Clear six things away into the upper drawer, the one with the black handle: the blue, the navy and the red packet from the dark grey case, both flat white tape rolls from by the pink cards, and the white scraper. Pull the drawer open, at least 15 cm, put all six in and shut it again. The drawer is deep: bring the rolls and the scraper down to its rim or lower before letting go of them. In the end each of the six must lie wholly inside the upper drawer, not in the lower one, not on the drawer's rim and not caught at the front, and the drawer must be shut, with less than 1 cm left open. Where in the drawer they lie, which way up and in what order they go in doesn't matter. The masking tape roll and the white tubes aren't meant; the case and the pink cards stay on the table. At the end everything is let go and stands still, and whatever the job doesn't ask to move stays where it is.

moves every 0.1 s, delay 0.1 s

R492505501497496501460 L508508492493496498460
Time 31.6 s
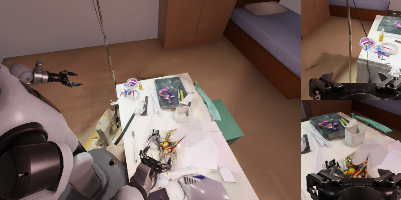C554 R510677305538558572590496456102e407638201 L384677421569557544554499416102e284631310

R485509502493492502460 L517516484487492495460
R482511502491490502460e525480478 L524517480485492493460e504506500
R481510502492489501460e527477477 L523518480485492494469e500503504
R480511502492489502461 L520520478485493495482
R480511502491490502475 L522518479485492494491
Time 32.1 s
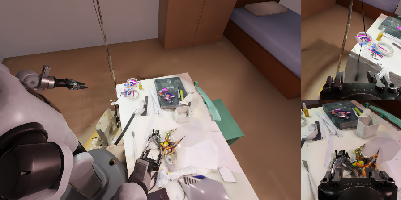C554 R503681305528566570595494468048e414632194 L391685414568561540563478426050e286634310

R481510502491490502490 L522518481485491494500e493499514
R480510503492489502500e534479485 L521520479485493495500e495501513
R482510502492490501500e537476486 L520522479484493495500
R480511501491490502500 L521520480484492495500
R479511502492490502500 L521520480485491494500e511513498
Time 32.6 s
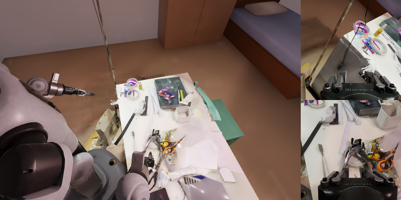C554 R493688306512578561599494488023e433621187 L403696402569565532570450449042e288638312

R480511503493490502500 L521520480485492494500
R479512503492490502500e564453494 L520521481484492495500
R479514501491489502500e571450501 L521519481485491494500e511511499
R479515501491489502500 L521519480485491494500e505507503
R483515501491489502500 L519522479484492495500
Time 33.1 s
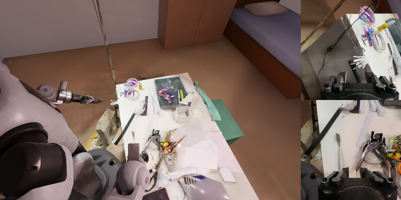C554 R483693308499586551600498506023e460605186 L414706392571565525570432478042e295645310

R486514501492490501500 L519519483486492495500
R492512501494493500500 L516516486489493496500e502506507
R493510500495495501500 L513512488491495497500e492502516
R497506500497497501500 L506508492495498499500
R499506501 L506506494496498498500
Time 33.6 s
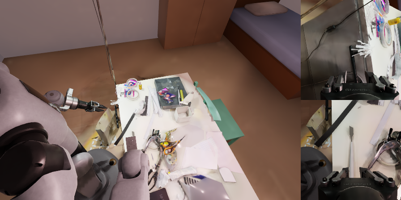C554 R477699308491591541598501519023e483594196 L422714384573565520566425501042e297648311

R500507502 L507506494495497498500e492500517
R499507501 L507506494495497498500e487499524
R499505502e511494509 L505506495496499499500
R499504502e511494508 L505505495496499499500
R499505500 L505504497497499499500e493499517
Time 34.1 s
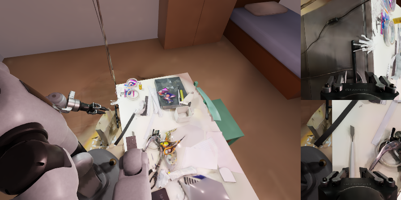C554 R476702310491591541598501519023e488592199 L425716382574564518564423510042e295648316

R500505500 L505504496497498499500e490498520
R500505501 L504504496
R499504501 L504503495498499499500
R499502500 L502501499
Le499500504
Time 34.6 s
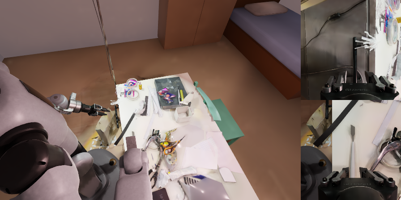C554 R476703310491591540598501520023e491591202 L426718380575564518562423514042e293648321

Le498500505
hold
hold
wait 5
R500508503 L508508502
R499516506 L517515504
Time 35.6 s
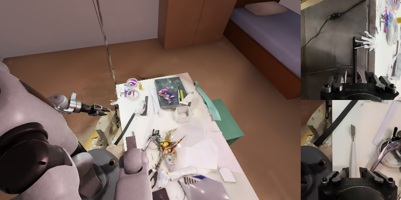C554 R476704311491591541598501519023e493591203 L427718380575564518562423515042e293649322

R499518505 L519518505
R498514503 L515516504e511514515
R499511503 L511513503e507510515
R499506501 L506508501
R500505501 L505506501
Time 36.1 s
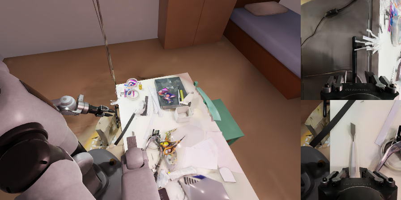C554 R476711313491591540598501519023e502589212 L435725382575564518562423515042e299655327

R499505502 L506506502
R499505502 L506506502
R499504501e509496512 L505506501e501503510
R500503501e509495512 L504505501e500502511
R502502502 L504505501
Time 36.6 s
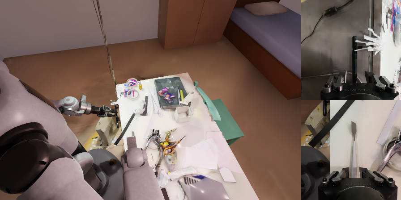C554 R475713314490591540598502519023e505589216 L438727383575564518562423515042e301657330

R501503503 L504505501
R500503502 L504504501
L502502500
hold
hold
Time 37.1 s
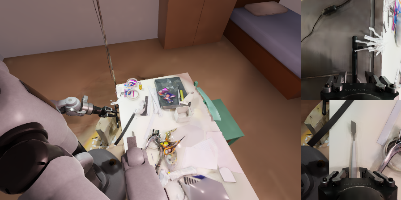C554 R475714314491591540598502519023e507588220 L440729384575564518562423515042e302659331

hold
R501499501500500500477 L500501500500500500460
R501500501500500500477 L500501500500500500460
R501500500500500500488 L500500500500500500470
R500500500500500500489 L501499500500500500489
R500500500500500500489 L501499500500500500488
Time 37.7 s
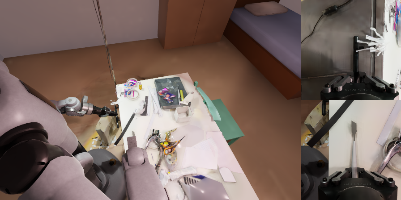C554 R475714314491591540598502519012e507588219 L440729384575564517562423515012e302658331

R500500500500500500489 L501499500500501500488
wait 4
R498485504 L490499497
R495471507 L479499495
R494471511 L478499495
R487480516 L477499494
R481486521500501500490 L472499493
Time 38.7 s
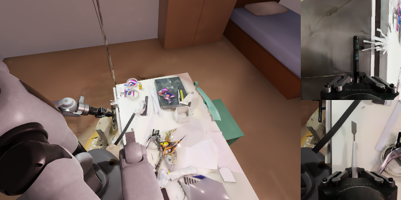C554 R474706317491591540598501519012e505587217 L433729382575564517562423514012e296654330

R474491524e532487554 L467499492
R472495524e531489562 L468499492
R473499521499499499490 L468499492
R472500522 L468499492
R470500523 L468499492
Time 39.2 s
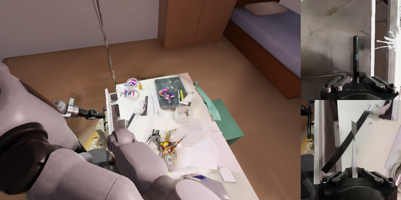C554 R463703329493592539599500516012e517584242 L417729378575564517562423514012e286642327

R472501524500500501490e511503562 L468499492
R473501524e507502564 L468499492e486474490
R475501523 L468499492e488475490
R475501524499500500490 L472499493
R474501524 L475499494
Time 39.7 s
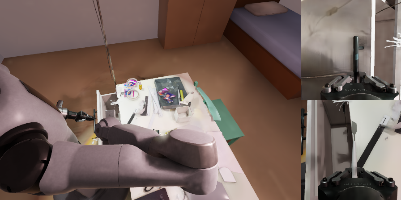C554 R450703341493592538599501515012e521587272 L401729374575564517562423515012e279630323

R474501526e492504555 L483499496
R474501524500500500490e488500556 L489499497
R477503525 L495499499
R476504525500500500490 L498499500
R478512522e481505546
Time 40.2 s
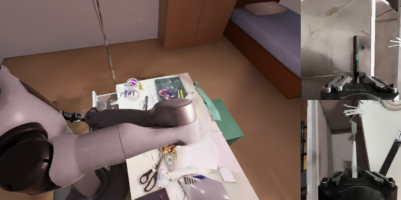C554 R439704352494592538599501514012e517590295 L395729373575564517562423515012e276624322

R479517521500501500490e479505545
R487525515
R490530510
R495534504
R498535501e488513516
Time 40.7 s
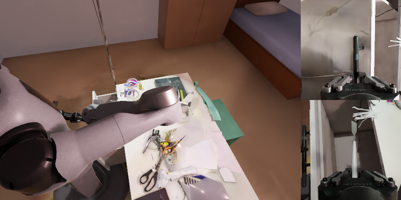C554 R429715361494592538599501513012e509597313 L395729373575564517562423514012e276624322

R501521499e490501515
R502518499
R501520500
R500522498
R500513499
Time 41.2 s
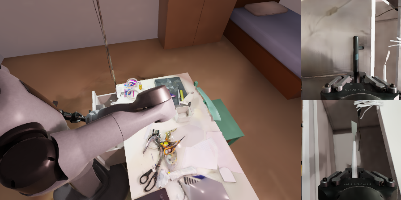C554 R429727361494592538599501513012e505602318 L395729373575564517563423514012e276624322

R500511499e494501508
R500511500e493501509
R501511500
R501509500
R499507499
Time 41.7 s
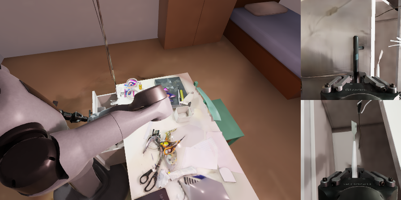C554 R429732361494593537599501513012e503605320 L394729373575564517563423514012e276624322

R500507500
R499507500
R500507500
R499506499
R500503499e497499504
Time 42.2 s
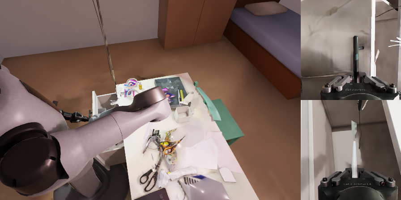C554 R429736361494593537599501513012e502607321 L394729373575564517563423514012e276624322

Re497497504
hold
hold
hold
R500500500500500500540 L500500500500499500526
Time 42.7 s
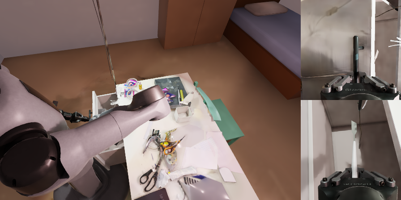C554 R429736361494592538599501513012e501607322 L394729373575564517563423514012e276624322

R500500500500500500540 L500499500500499500526
R500499500500500500540 L499501499500500500521
R500499500500500500535 L495506498499500501506
R499484500500500500522 L489501496
R499470500500500500512 L485493495
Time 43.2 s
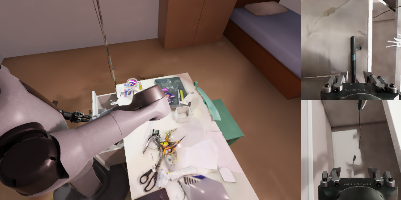C554 R430735361494593537599501513065e501605321 L395728373576563517561422515037e276623322

R499465501 L485489495
R499459500 L487483498501502501500
R499451500 L487477500502503502500
R503453504 L497477505503505504500
R508461506e514474480 L506480508504506505500
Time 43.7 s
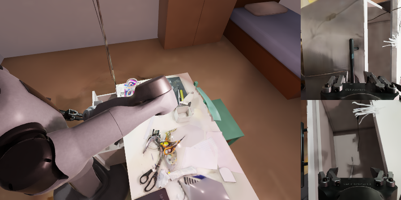C554 R430715361494593537599501513073e505592319 L388720372574565516564424511037e272613322

R509472505e512484481 L510483509504505503500
R515477507500504500500 L512485509504507504500
R523479510500508500500 L515484512505509506500
R529481515501509500500 L521481517506509506500
R531486514500508500500 L523483516506508506500
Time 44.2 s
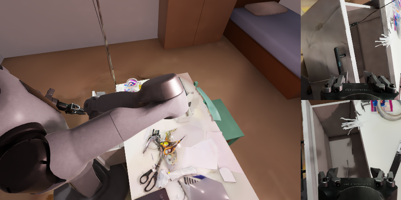C554 R438702364497593537600501506073e511582310 L393713378568572513573431497037e270613331

R534490515500507500500 L524486516506508505500
R535492516501507500500 L524488515505508505500
R535493515501508500500 L524491514505508505500
R535494515500508499500 L526492514505508505500
R535494516500508499500 L525494514505508505500e515518550
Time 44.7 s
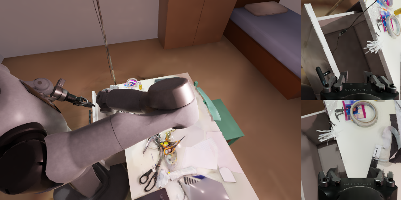C554 R452698370500593537600502494073e514577301 L403707386562577511578440481037e273623346

R535494516500508500500e505499485 L525494515506509505500e518515553
R536494515500508500500e505500485 L523496515506509506500
R535494515501508500500 L523496515505508506500
R534494515500508500500 L524495516505508506500
R535494515500508500500 L524496516505508506500e530512545
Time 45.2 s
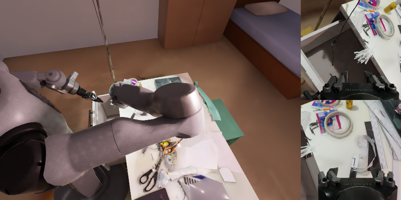C554 R469696377505593536598502481073e516576295 L415704394555583510580451464037e283633370

R536493516501508499500 L523496516505508506500e532508544
R536494515500508499500 L522497517506508507500
R535494515500507500500 L523496517506508506500
R536493516500508500500 L525496516505507505500e536508531
R536493515500508499500 L524497517505507506500e537501534
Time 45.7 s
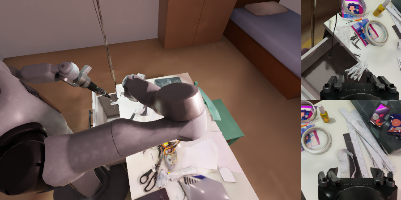C554 R487693384510594534594502467073e517574293 L428701402546588511577466447037e302641389

R536493515501508499500 L522497518506508507500
R535494514500508500500 L523497517505508507500
R535494514500508500500 L524497516505507506500e538498525
R535493516500508499500 L524496518505507506500e536491527
R534494515500507500500 L521497518505507507500
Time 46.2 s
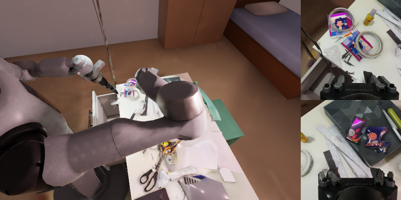C554 R504691391515594531589501454073e517574293 L440699411538591514572480433037e322642403

R535495514500507500500 L523498518505507506500
R535496513500507500500 L523499516505507505500e531473530
R521497509500504500500 L512500512503503503500e518474523
R518500508500504500500 L509503512503503504500
R518502509500505500500 L512505511504505506500
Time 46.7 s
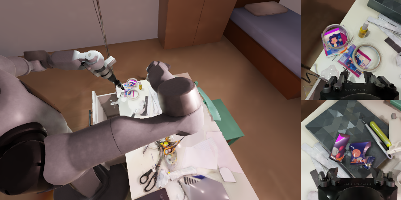C554 R519688397518594529583501445073e516575296 L450697418532593517565492425037e336634415

R520502509500505499500 L514504510504505505500e524473519
R513501505 L507503508502503503500e513475515
R508504504 L502506507
R507507504500501501500 L502508506501500501500
R507508504 L503509504e507488506
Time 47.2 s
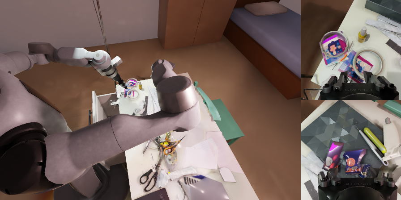C554 R525690400520594529581501441073e515577299 L455699421528594519561498421037e344626421

R506507503500501500500 L503508502e507483508
R504506503 L501505506
R504505502 L501505504500500501500
R505505502500501499500 L502505503e506487506
R505505502 L503505503501501501500e508482508
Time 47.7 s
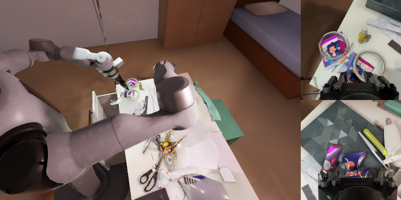C554 R527693402519594529580502440073e514579301 L456702422528594519561498421037e346622423

R503505501 L500504505
R503502500 L500503503
R502501499
hold
hold
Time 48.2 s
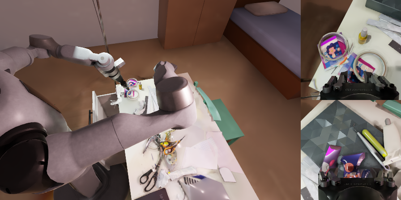C554 R529694403520594528579501439073e514580302 L457703423527594520560500420037e348618424

hold
R502509502 L502509502500500500493
R502516504 L504515504500500500493
R502518503 L502518503499500501495
R502511502 L500513502e507489504
R502508502 L500511502e507485506
R502508503e496500508 L501508505
